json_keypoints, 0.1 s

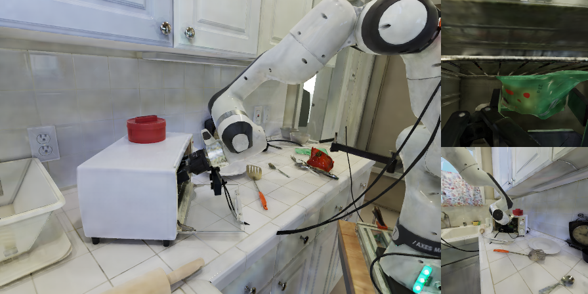R 718 68 99, 84 36 -40, -40 91 -1, 77. Camera 332 655 418, 29 -91 -29, -95 -32 4
{"arm": {"points": [617.4, 23.8, 147.4, 737.8, 23.3, 100.2, 698.9, 111.7, 98.7]}}

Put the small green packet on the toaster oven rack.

{"arm": {"points": [618.0, 25.5, 147.6, 730.5, 39.0, 97.2, 706.4, 96.2, 97.1]}}
